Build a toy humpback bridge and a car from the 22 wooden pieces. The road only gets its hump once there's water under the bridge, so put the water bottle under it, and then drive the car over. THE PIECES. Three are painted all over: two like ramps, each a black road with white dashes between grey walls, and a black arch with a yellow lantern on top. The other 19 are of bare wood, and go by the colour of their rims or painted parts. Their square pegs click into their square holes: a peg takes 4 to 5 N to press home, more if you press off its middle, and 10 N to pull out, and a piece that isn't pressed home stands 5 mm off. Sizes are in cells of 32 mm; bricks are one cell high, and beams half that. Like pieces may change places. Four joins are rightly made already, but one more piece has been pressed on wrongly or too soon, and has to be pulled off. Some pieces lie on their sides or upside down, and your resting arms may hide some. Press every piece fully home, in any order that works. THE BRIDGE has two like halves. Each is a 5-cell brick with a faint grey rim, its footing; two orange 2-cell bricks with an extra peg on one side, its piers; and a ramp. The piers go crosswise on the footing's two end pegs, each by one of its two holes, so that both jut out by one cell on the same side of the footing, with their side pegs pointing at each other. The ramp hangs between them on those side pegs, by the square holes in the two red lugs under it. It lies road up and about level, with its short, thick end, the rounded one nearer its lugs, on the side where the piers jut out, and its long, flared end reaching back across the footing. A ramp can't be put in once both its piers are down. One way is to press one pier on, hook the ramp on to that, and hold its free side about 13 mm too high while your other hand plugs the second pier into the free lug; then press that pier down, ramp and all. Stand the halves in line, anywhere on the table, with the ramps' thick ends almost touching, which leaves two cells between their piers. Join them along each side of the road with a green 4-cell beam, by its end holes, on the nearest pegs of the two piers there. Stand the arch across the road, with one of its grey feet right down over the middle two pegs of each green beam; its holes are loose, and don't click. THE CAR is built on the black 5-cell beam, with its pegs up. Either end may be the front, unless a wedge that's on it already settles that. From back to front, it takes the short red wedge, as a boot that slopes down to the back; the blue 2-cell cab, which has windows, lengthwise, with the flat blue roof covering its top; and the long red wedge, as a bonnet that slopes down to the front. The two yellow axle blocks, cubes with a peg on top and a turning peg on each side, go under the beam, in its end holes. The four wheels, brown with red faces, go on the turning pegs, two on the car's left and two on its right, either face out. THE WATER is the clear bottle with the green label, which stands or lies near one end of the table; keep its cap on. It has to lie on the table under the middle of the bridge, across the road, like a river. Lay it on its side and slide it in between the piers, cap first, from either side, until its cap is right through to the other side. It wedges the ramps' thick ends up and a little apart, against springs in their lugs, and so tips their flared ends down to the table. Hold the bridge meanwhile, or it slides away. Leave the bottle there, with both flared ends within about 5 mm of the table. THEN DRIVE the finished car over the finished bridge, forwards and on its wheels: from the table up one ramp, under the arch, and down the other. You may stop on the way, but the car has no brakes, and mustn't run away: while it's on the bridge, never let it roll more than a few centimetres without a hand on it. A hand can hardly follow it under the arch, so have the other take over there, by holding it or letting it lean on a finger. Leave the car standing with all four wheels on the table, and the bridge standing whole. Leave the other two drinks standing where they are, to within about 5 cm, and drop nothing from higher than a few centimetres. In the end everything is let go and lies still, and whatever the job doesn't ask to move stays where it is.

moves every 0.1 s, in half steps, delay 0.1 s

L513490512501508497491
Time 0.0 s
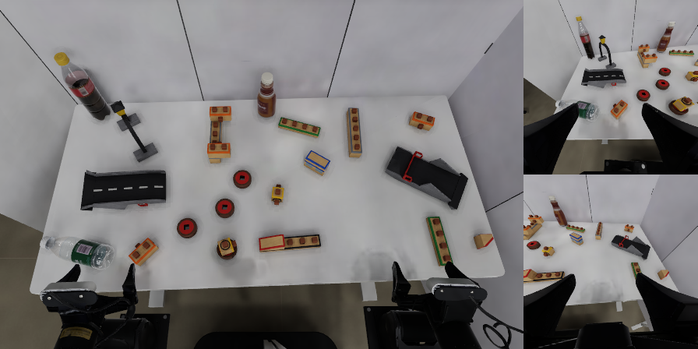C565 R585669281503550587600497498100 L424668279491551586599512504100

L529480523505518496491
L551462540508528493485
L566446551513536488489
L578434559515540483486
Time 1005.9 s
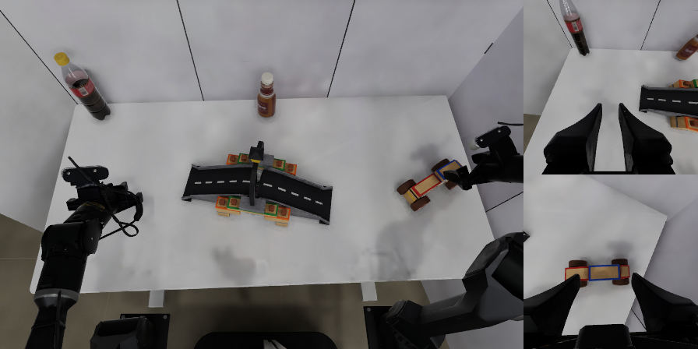C565 R626682342478586546588498547085 L421669325491569571600503509025

R491524510 L499492503
R491522510 L501494502
R491518506 L501496502
R491520506 L501496502
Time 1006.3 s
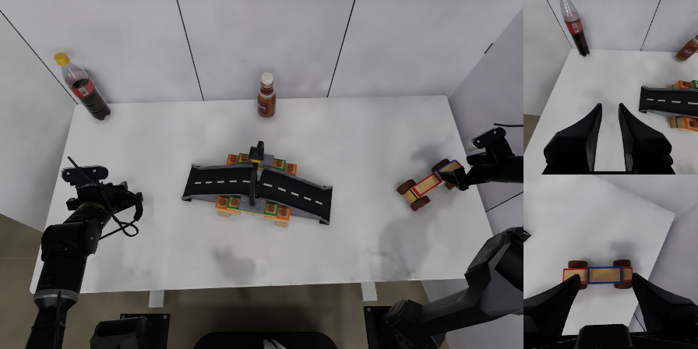C565 R626685343475586545588500548085 L421669325491569572600502509025

R491522506 L501496502
R490524506496500502500 L501496502
R490526506 L501496502
R491522506 L501496502
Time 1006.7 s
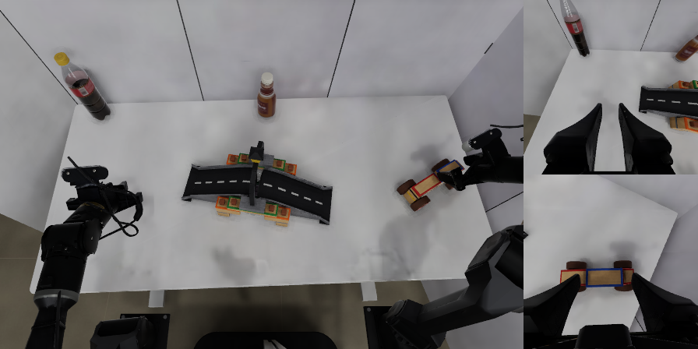C565 R625687344474586545587501549085 L421669325491569572600502509025

R493516503
R494512500
R494510500
R493510499
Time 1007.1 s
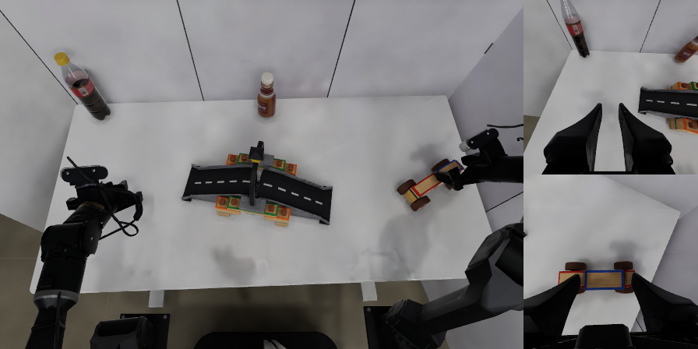C565 R625688345474586545587501549085 L421668325492568573600502510025

R494510500
R494510500
R494508500
R494508500
R494508500
R496508500
R496508500
R495508498
R495508498
R495508498
R496506500
R496506500
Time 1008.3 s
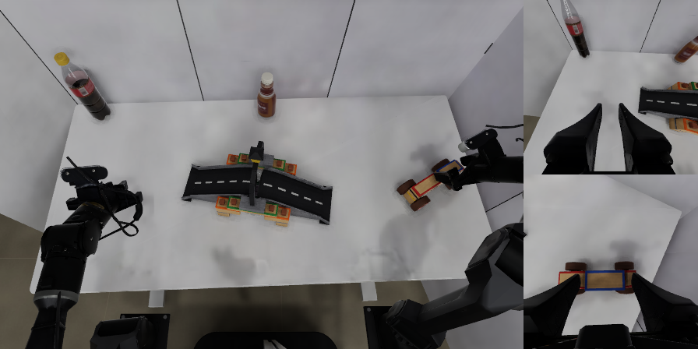C565 R624689345474586544587501549085 L421669325492568573600502510025

R496506500
R497506499
R497506499
R497506499
R497504499
R497504499
R497504499
R497504499
R497504499500500500467
R497504499500500500467
R497504499500500500480
R497504499500500500489
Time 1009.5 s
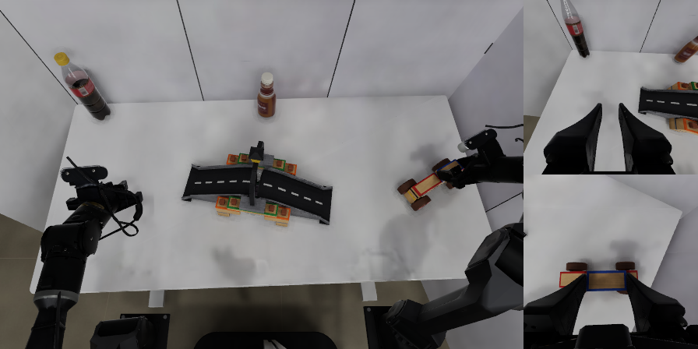C565 R624689345474586544587501549063 L421669325492568573600502510025

R497504499500500500489
R497504499500500500489
R497504499
R497504499
R497504499
R498504501
hold
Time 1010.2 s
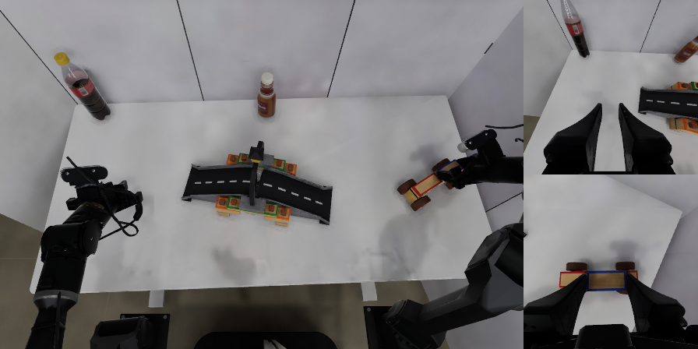C565 R624689345474586544587501549063 L421669325492568573600502510025

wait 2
R498478501501502497490
R497452499502504495490
R475432491502514495490
R456410483502522495490
R437420474503530497490
